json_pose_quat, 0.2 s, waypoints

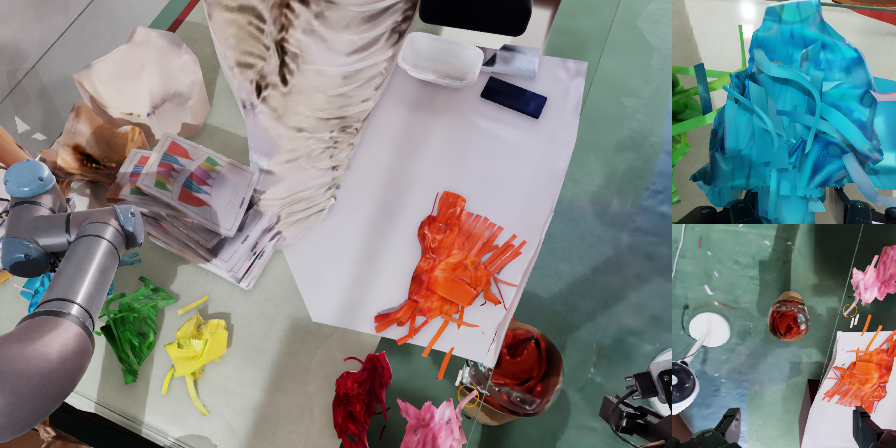R 373 -344 425, 50 -2 -87, 1 100 -1, 88. L 434 661 44, -14 -1 -99, 2 100 -1, 58. Camera 87 -8 1255, 45 14 -88, 30 -95 0
{"right": {"position": [0.373, -0.344, 0.425], "rotation": [0.256, 0.004, 0.967, -0.008], "gripper": 0.088}, "left": {"position": [0.434, 0.661, 0.044], "rotation": [0.068, -0.010, -0.998, 0.005], "gripper": 0.058}}

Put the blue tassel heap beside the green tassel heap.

{"left": {"position": [0.433, 0.661, 0.021], "rotation": [0.070, -0.010, -0.997, 0.004], "gripper": 0.019}}
